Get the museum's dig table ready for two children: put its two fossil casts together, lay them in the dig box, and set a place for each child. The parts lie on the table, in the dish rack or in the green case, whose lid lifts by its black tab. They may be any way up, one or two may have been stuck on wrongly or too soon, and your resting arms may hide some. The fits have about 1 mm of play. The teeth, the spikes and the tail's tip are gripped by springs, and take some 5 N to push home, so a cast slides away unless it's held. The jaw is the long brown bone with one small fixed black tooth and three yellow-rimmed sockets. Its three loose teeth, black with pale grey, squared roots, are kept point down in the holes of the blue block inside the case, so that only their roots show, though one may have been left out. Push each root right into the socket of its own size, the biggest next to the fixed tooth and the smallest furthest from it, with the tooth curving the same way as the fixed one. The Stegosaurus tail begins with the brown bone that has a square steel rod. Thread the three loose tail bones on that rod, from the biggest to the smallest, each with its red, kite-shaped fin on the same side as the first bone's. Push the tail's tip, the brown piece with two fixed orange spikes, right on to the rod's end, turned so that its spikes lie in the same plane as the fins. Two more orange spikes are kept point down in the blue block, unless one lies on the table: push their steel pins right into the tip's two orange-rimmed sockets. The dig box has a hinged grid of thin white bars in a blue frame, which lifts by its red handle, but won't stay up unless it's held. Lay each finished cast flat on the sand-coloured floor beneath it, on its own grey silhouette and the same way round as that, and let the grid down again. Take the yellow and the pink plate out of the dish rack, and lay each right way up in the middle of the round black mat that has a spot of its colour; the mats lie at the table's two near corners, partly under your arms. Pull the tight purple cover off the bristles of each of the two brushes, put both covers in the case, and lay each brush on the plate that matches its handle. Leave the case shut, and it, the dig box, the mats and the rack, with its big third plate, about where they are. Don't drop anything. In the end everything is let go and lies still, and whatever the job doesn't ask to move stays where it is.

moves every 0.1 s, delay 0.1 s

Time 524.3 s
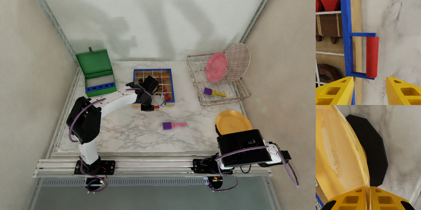C559 R612701315495574567508567426004 L494692365525593527505527404034

R497499504501500503498
R497499504501500503498
R497499503501500503498
R497499503
R496499503
R496500503
R495500502501500503498
R496500502501500503498
R496500502501499503498
R496500503501499503498
R496500502501500503498
R495500502501500503498
R495500502501500503498
R495500502501499503498
R490514504501499505498
R485528505502500507498
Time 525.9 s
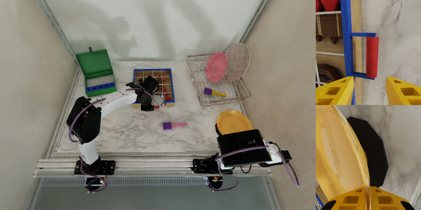C559 R613701315495574567508567426004 L494692365525593527505527404034

R482536504501500508498
R480537503500500509498
R487527503501500506498
R492521503501500504498
R491515502501499503498
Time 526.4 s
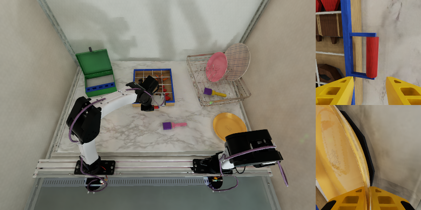C559 R610710316492574567505567426004 L494692365525593527505527404034

R489512501500498503498
R487512499499498504498
R487512499499499505498
R491508499498500504498
R495504499498500503498
R495504499498500503498
R495505499498500503498
R495505498498500503498
R495505499498500503498
R495505499498500503498
R495505499498500503498
R495505499498500503498
